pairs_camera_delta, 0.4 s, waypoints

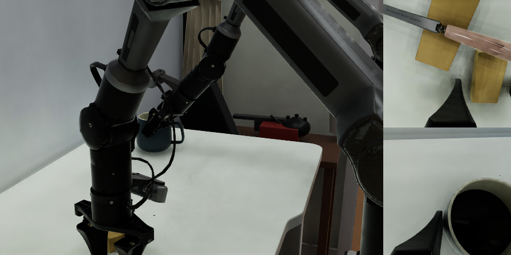R -90 -6 1241, -62 64 45, 35 -29 89, 100. L -115 204 744, 0 95 32, 80 19 -57, 57. Camera 439, 0 -95 -31

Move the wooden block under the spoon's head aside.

R: position x=-1 y=+1 z=-3 rotation rx=+0.0 ry=+0.0 rz=+0.0 grip=-53 | L: position x=+0 y=+0 z=-1 rotation rx=-0.4 ry=+0.4 rz=+0.3 grip=-57
